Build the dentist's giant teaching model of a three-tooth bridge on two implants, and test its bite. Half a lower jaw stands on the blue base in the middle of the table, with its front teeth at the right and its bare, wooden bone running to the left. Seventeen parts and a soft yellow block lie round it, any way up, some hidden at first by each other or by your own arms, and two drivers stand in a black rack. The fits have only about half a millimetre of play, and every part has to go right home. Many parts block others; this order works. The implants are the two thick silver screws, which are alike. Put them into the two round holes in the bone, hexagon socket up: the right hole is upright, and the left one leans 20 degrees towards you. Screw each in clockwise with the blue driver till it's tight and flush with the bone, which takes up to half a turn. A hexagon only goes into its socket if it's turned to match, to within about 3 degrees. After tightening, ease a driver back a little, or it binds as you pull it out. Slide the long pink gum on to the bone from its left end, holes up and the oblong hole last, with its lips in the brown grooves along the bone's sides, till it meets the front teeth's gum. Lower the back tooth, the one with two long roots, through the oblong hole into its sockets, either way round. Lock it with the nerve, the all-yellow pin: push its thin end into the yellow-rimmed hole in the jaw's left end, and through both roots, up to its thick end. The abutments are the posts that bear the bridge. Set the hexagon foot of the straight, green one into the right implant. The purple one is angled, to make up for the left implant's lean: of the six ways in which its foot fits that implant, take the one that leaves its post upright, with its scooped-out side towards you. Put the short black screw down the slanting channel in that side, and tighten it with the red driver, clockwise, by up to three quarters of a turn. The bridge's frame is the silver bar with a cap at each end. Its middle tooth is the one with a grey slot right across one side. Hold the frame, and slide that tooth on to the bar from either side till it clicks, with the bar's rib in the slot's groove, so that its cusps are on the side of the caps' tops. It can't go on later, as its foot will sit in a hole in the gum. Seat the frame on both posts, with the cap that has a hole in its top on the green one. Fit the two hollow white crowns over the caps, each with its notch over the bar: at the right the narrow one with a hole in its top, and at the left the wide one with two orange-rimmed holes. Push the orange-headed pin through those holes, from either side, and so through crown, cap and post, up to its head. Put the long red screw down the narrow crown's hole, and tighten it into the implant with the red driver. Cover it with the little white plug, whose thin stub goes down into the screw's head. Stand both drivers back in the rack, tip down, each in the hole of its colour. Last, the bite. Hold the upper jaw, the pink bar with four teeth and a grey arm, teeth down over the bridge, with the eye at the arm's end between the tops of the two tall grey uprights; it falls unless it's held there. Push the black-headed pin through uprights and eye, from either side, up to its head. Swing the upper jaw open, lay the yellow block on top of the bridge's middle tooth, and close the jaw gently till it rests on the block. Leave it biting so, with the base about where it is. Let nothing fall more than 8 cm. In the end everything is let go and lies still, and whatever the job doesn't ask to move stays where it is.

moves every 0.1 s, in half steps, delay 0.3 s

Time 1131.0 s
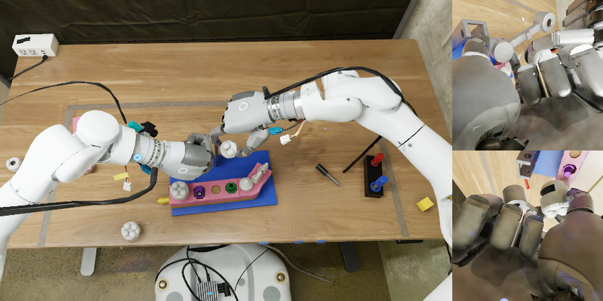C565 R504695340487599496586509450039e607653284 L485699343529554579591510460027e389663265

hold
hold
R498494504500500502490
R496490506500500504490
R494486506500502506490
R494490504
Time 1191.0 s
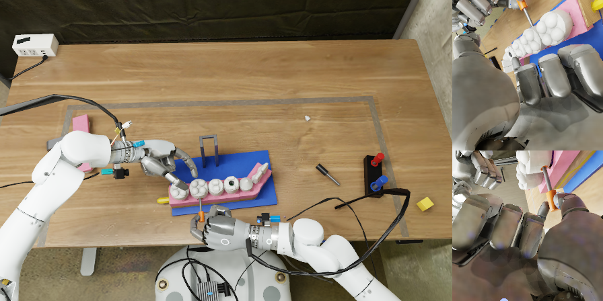C565 R485742310455553572583554513010e601701228 L476718327559546434526567570058e391679251

R499500512
R497500514
R497500514
R499500512
R499500512
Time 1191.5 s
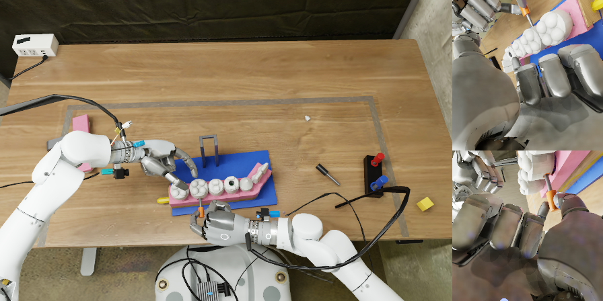C565 R484742313455553572583554513010e600702230 L476718327559546434526567570058e391679251

R499500514
R499500512
R499500512
R499500514
R499500514
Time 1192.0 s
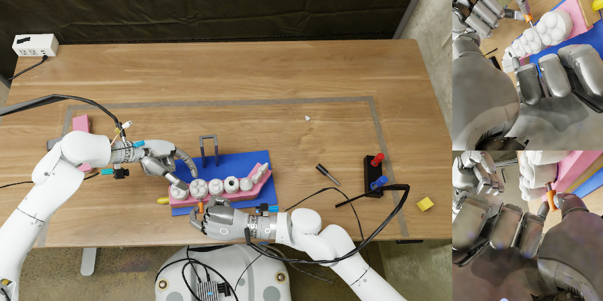C565 R484742316455553572583554513010e599703232 L476718327559546434526567570058e391679251

R499500510
R500500508
R500500506
hold
hold
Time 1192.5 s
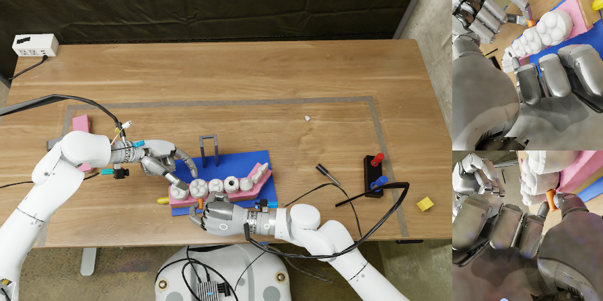C565 R484742319455553572583554513010e598703234 L476718327559546434526567570058e391679251

hold
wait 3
R500500500500500500519 L483506511510494505474
R500500500500500500519 L465512520520488509474
R500500500500500500511 L434518531527480515492
L416522540531476518500
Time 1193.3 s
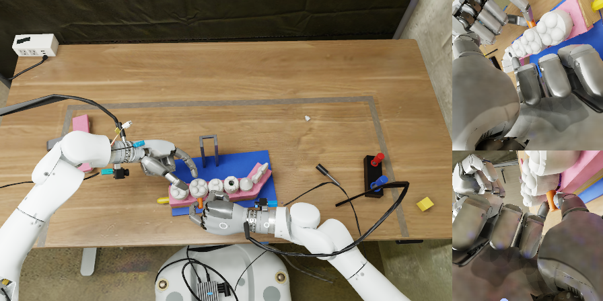C565 R484742319455553572583554513010e598703235 L475719327559547435525566571051e390679250

R502498498 L395526546535474520500
R502494494 L385530550535474520500
R507488490 L381538552535474520500
R509486486 L383546556535474520500
R513480481 L393560552533472520500
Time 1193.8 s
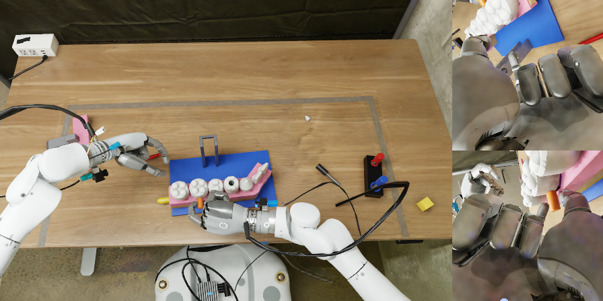C565 R484742319455553572583554513022e598703235 L457722339561571464502544590033e384674239

R515476475 L403570551533472520500
R511486483 L432576538529476516500
R504498492 L456580528525478513500
L491576510512488507500
L514566499
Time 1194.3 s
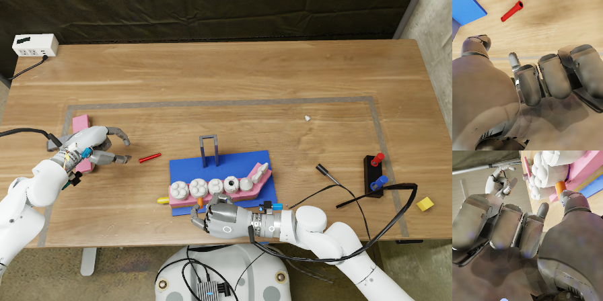C565 R486737316454552572583554513022e601701232 L430733355549587505474509596033e382675230

L512534501
L504508504
L498498504
hold
hold
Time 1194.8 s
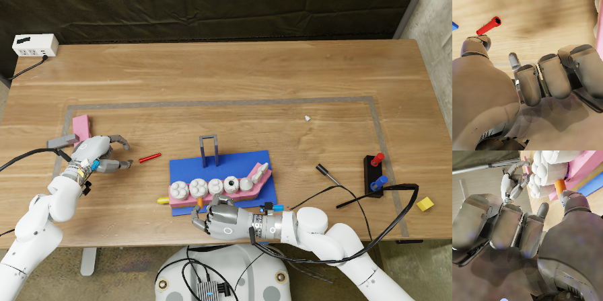C565 R486737315455553572583554513022e602701231 L428747358545588515467500594033e387682229

hold
L508516500500498500500
L518530503500496500500
L528544501500494498500
L532548502500494498500
L526548501
L520542503
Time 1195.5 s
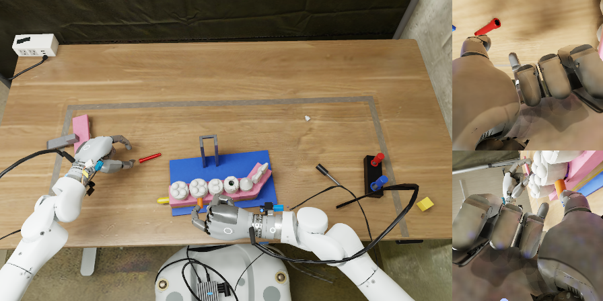C565 R486737315455553572583554513022e602701231 L430750359544588517465499594033e388685229

L512530505
L510524505
L504512502
L502504500
L500500500500500500466
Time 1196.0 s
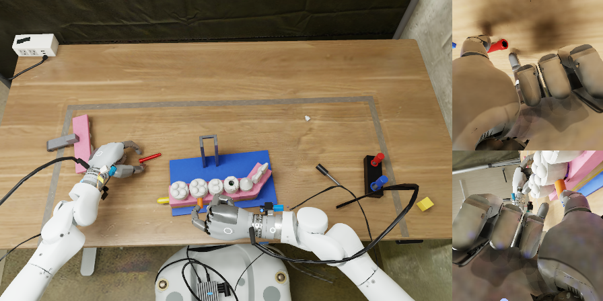C565 R486737315455553572583554513022e602701231 L435760359544588518463500593033e393690231

L500500500500500500466
L500502500500500500493
L500502500500500500493
L500502500500500502493
hold
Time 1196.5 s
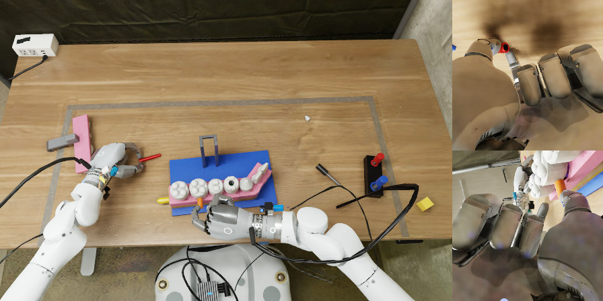C565 R486737315455553572583554513022e602701231 L435760360545588518463500593010e394691232

hold
L500498498
L500494498
L500482498
L498474498
L498462502
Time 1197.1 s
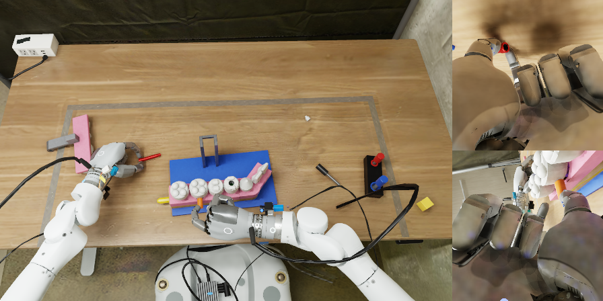C565 R486737315455553572583554513022e602701231 L435760360544588518463499593010e394690231

L498454500
L500468500
L498488500
hold
hold
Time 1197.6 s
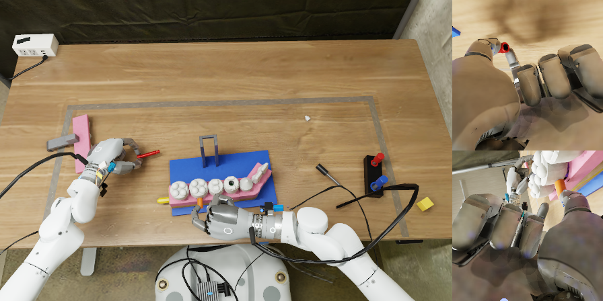C565 R486737315455553572583554513022e602701231 L435753360544588518463500593010e391688230

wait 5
R515484489498500502500 L510488497504506508493
R531468480496502504500 L518478493509514517493
R546450496485506513500 L537464486513524525493
R553442515475508523500 L545458482514528531493
R559440551468510528500 L559442477518532535493
R560448575464512532500 L570434474522536539493
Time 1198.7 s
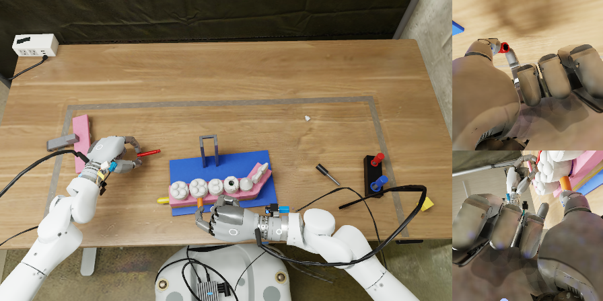C565 R490732313453554570581558510022e605698230 L437749359537591519470492595010e389686230

R555460603464514534500 L580428470522538541493
R548470615462514536500 L582428466522536541493
R538486616464514534500 L586424467522538541493
R528494608466514532500 L590426465520538539493
R520504583470510528500e471504561 L592426467522538539493
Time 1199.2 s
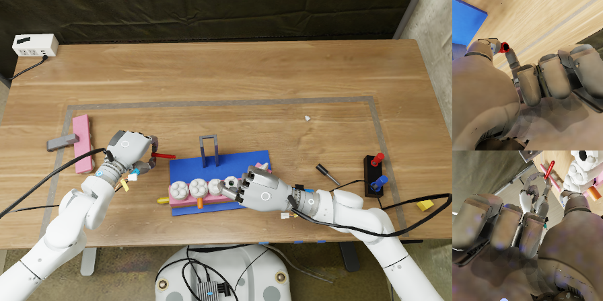C565 R502721324444560557564575485022e606697233 L450736353513595527501473596010e384678231

R516508567475508525500e475502551 L594428465522538539493
R512510545481506519500 L592436465522538539493
R508506530485506515500 L592438467524538539493
R501502514492502508500 L590448467522538539493
R498502506 L590454469522538539493
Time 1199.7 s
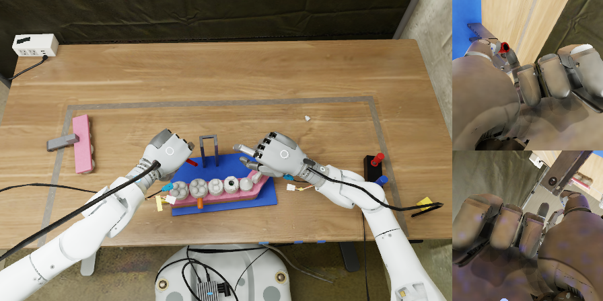C565 R510721348432558545538580454022e598700248 L473718344486588546548465580010e383674239

L586464473524538541493
L582474472522538539493
L572490474520538537493
L563498479520536537493
L545516484516526529493
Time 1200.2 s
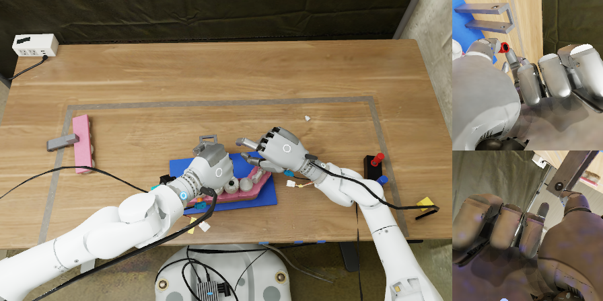C565 R511721351430557543534579449022e596700251 L492709336474569568582478553010e390677252

L535526490513520521493
L519540491503510510493
L508542494
L502528498
L502516494
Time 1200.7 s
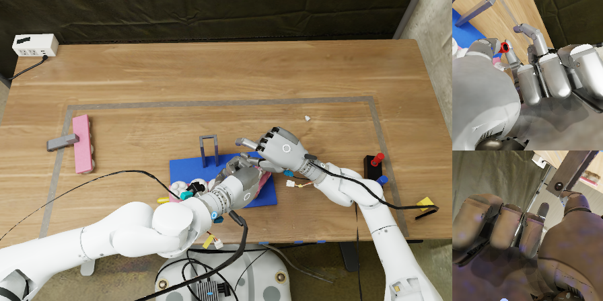C565 R511721351430557543534579449022e595700251 L503712332476551583595496530010e397679262

L502504498
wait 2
L502506498
L502512498
L502516498502500502493
L502516498
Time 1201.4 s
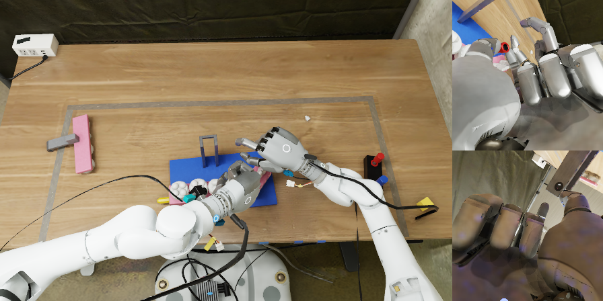C565 R511721351430557543534579449022e595700251 L504716332476551583595496530010e398680261

L502510496
L502504498
hold
hold
hold
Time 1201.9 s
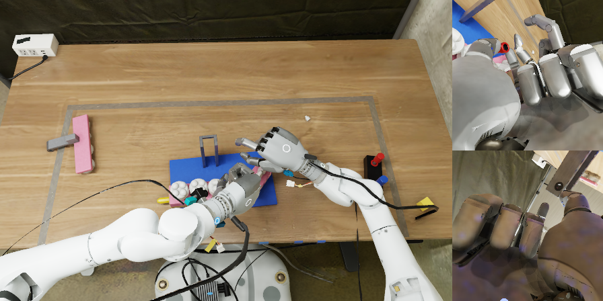C565 R511721351430557543534579449022e595700251 L504719332476550583595497530010e398681260

hold
L502506498
L500512498
L500516498
L500516498
L498516500
L500516498
L498516498
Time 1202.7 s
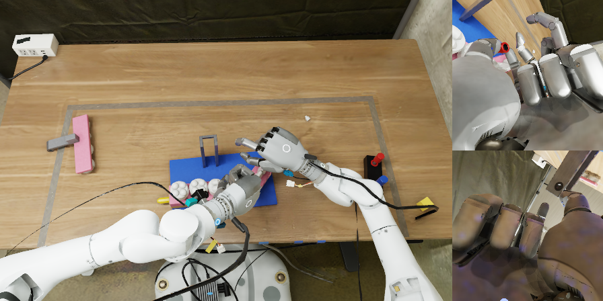C565 R511721351430557543534579449022e595700251 L504721332476550583595496530010e398682259

L498516498
L498516500
L498518500
L498518498
L498518498
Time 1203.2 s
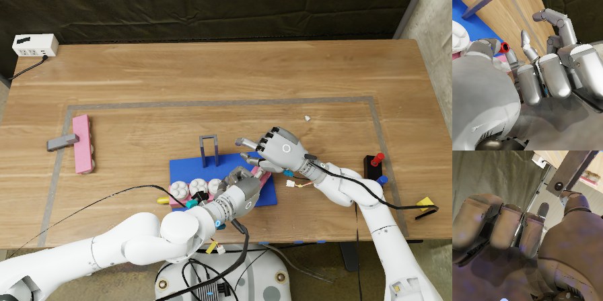C565 R511721351430557543534579449022e595700251 L504724332476550583595496530010e398683258

L498518498
L498516498
L498518498
L498518500
L498516500
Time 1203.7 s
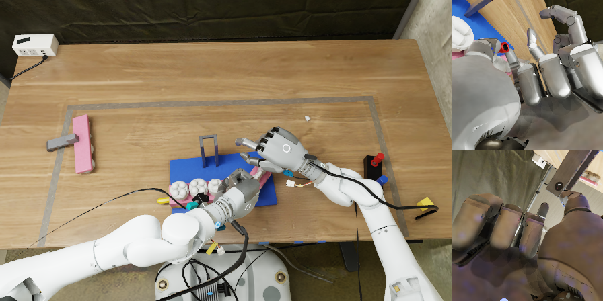C565 R511721351430557543534579449022e595700251 L504727332476550583595496530010e398684257

L498512498
L498510498
L500510500
L500508500
L498506498
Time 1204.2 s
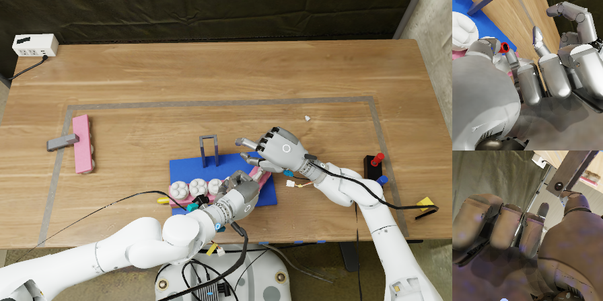C565 R511721351430557543534579449022e595700251 L504730332476550583595496530010e398685256

L498504498
hold
hold
hold
hold
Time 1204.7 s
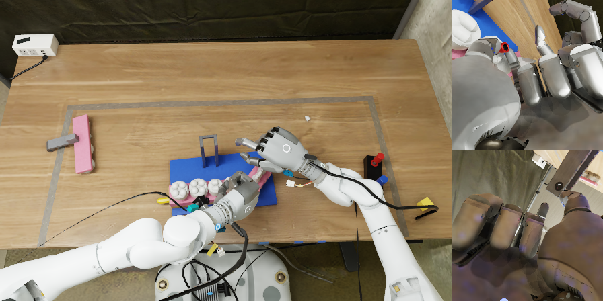C565 R511721351430557543534579449022e596700250 L504731332476550583595496530010e399685256

R522500501494508494500 L500502500500500500516
R542502502489516487500 L500502500500500500516
R572500500483522479500 L500500500500500500510
R590502497477526475500
R612496498475528473500 L500494498
R624496497476530471500 L502492494
R630496499478530471516 L505486490
R630496497475528473516 L505482486
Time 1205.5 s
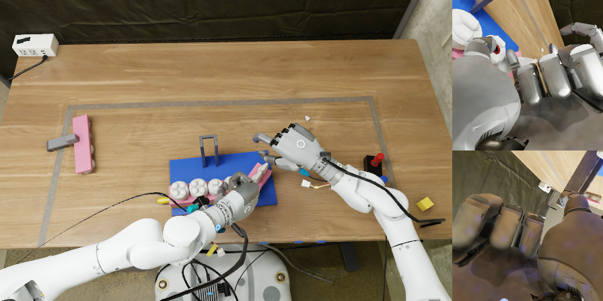C565 R523721352445571545534568435022e603698240 L504732331476550583595496530019e399685256

R630498499475526473508e548444469 L507474480
R632496501477526473500 L509468476
R630500501477526473500 L509476486
R628502503477528475500 L504486498
R628506503477528473500 L500492502
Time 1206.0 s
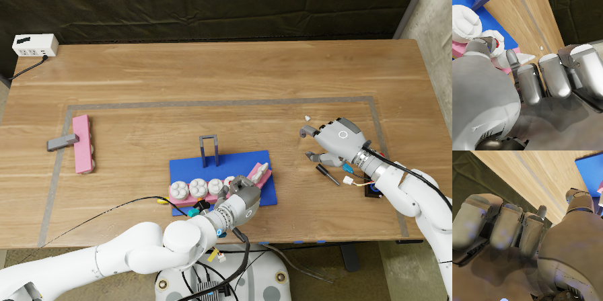C565 R558720353478591535527540413037e616686229 L505729327476551583595497530019e398685256

R628510503477528473500 L500494502
R622520505475528473500 L500494504
R614526506475528473500 L502494504
R590530505479524475500 L502494504
R574534504481522477500 L500494504
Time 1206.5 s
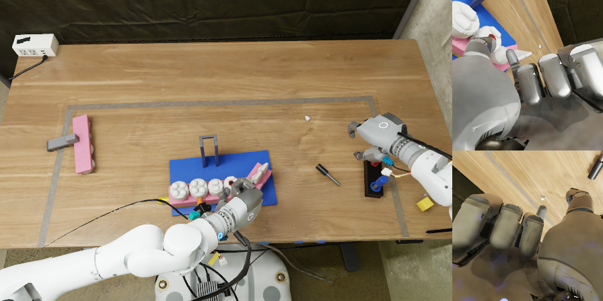C565 R591722354508598516510516402037e622677228 L505727326476551583595497530019e398685256

R540540500489512487500 L500494504
R516542501 L500494504
R504528500 L500494504
R502512498 L500494504
L500494504
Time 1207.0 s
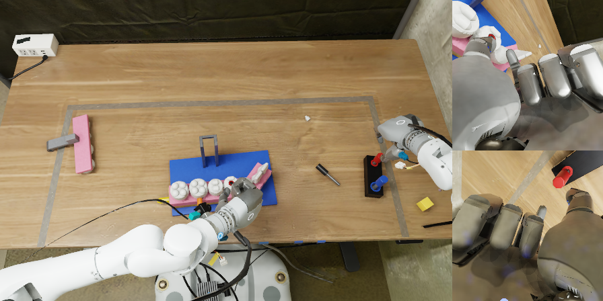C565 R610730355526597499494500400037e624671234 L505727326476551583595497529019e398685256

L500496502
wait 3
R506516502500492502500
R512534503500482504500
R516546499498490502500
R514544499
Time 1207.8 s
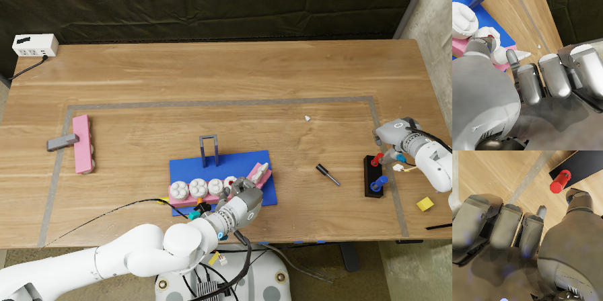C565 R610734355526597499495500400037e623672234 L505727326476550583595496530019e398685256

R506536500
R504528498e490520501
R500514498e492516500
R498506500
R500500502500500500461
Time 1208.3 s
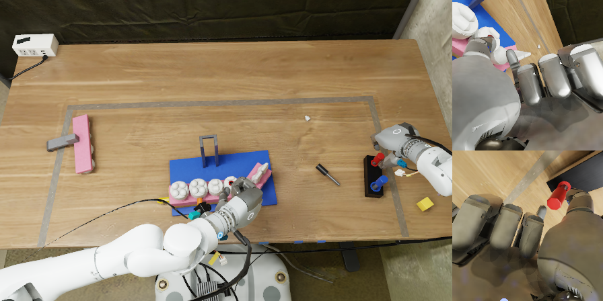C565 R613743355525597500501500400037e623672236 L505727326476550583595496530019e398685256

R500500500500500500461
R500502498500500500487
R500502498500500500487
R500502498500500500487
hold
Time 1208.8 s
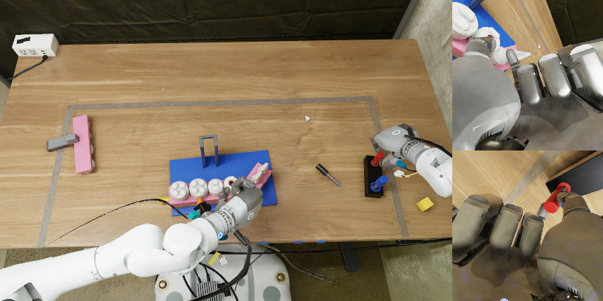C565 R613744355525597500501500400017e622674236 L505727326476550583595496530019e398685256

hold
R498496498
R498492498
R500480500
R500472500
R500458500
R500448500
R500466500
R500488500
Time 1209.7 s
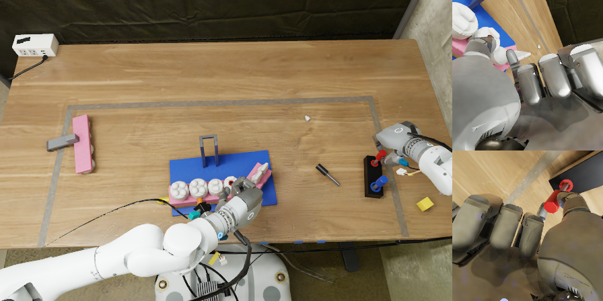C565 R613740355525597500501500400017e623673235 L505727326476550583595496530020e398685256

R498502496
hold
hold
hold
R496476498498498500490 L500480492
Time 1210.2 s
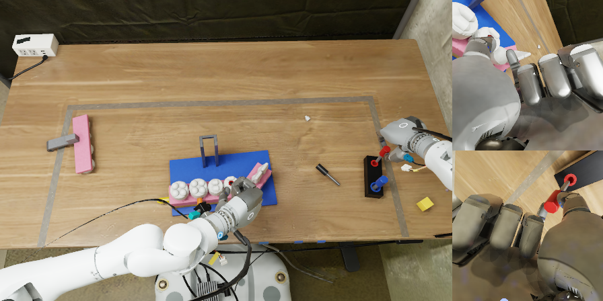C565 R613735355525597501501500400017e624671235 L505727326476550583595496530020e398685256

R494452498500496500490 L503462484496500498500
R468440498502478500490 L508454456492496494500
R445446489502460502490 L508454434493492490500
R419446486504450502490e501486524 L517468401485490483500
R407440483504446500490e498492534 L518482383479488481500
R389440484506444502490 L524516379473484475500
R385442486506446502490 L528546379468482470500
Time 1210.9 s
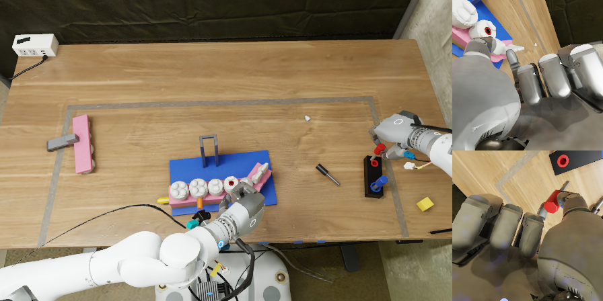C565 R604724352523597505522500402017e625666237 L506718316475556579593493535020e398686254

R381450484504448502490 L525592407463480472500
R379456482504448500490e481512565 L523618437461478472500e507534400
R377458483506448502490e470526575 L511626483465480476500
R367456487506448504490 L505616516471482478500
R369460485506448502490 L498588544481484485500
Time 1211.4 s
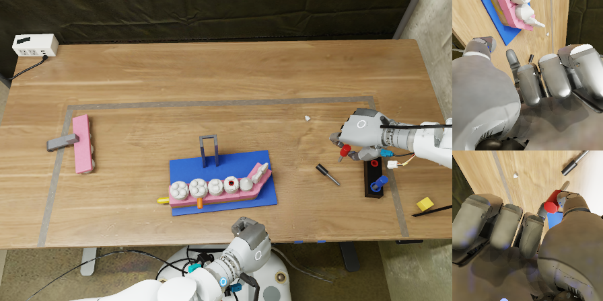C565 R575713346516597517565502424017e624662248 L512725294479577560583482552020e400695239

R369466485506448502490 L495570550485486489500
R367472483506446504490 L500548546488490491500
R367478483506444504490 L498534540492494494500
R367486481504442504490e451434598 L499516524
R371492481504440502490 L497506510
